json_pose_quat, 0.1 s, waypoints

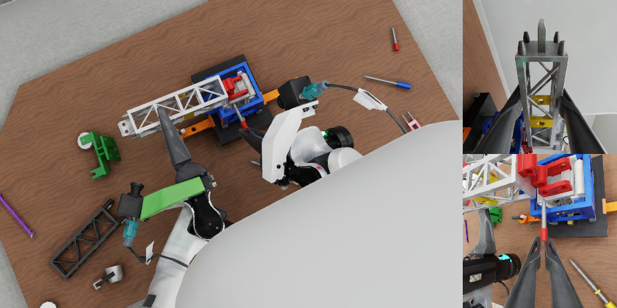R 278 -45 117, 69 34 -64, -4 -87 -49, 5. L 334 52 133, 100 -5 2, -2 -5 100, 32. Camera 151 45 817, 15 -8 -99, -45 -89 0
{"right": {"position": [0.278, -0.045, 0.117], "rotation": [0.230, -0.900, 0.112, -0.353], "gripper": 0.005}, "left": {"position": [0.334, 0.052, 0.133], "rotation": [0.503, 0.521, 0.469, 0.505], "gripper": 0.032}}

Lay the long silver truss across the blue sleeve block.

{"right": {"gripper": 0.000}, "left": {"position": [0.333, 0.053, 0.130], "rotation": [0.497, 0.524, 0.471, 0.506], "gripper": 0.000}}
